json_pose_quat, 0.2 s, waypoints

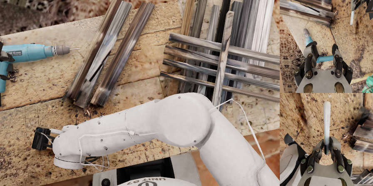R 235 235 65, 12 24 -96, 96 -29 4, 17. L 465 391 213, -16 -55 -82, -96 27 0, 45. Camera 230 3 930, 15 -2 -99, -12 -99 0
{"right": {"position": [0.235, 0.235, 0.065], "rotation": [0.061, -0.794, -0.593, -0.120], "gripper": 0.017}, "left": {"position": [0.465, 0.391, 0.213], "rotation": [0.240, 0.575, -0.761, 0.179], "gripper": 0.045}}

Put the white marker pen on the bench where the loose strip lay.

{"right": {"position": [0.222, 0.251, 0.017], "rotation": [0.076, -0.803, -0.582, -0.107], "gripper": 0.000}, "left": {"position": [0.465, 0.390, 0.214], "rotation": [0.239, 0.573, -0.762, 0.183], "gripper": 0.046}}
